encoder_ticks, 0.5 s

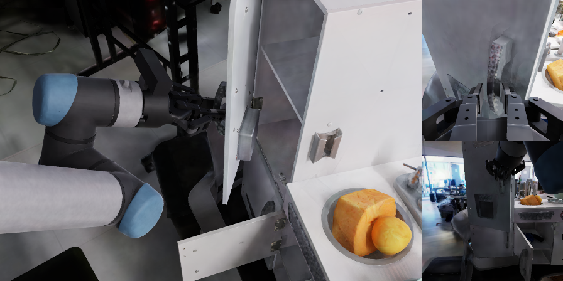R joints -161 -67 116 -201 -115 12, 622 251 242, 90 -13 -42, -14 -99 1, 24. Camera 303 -251 807, 36 57 -74, 85 -53 0
220,1286,3363,-234,744,2185,24

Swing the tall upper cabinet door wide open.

311,1309,3309,-150,589,2293,24
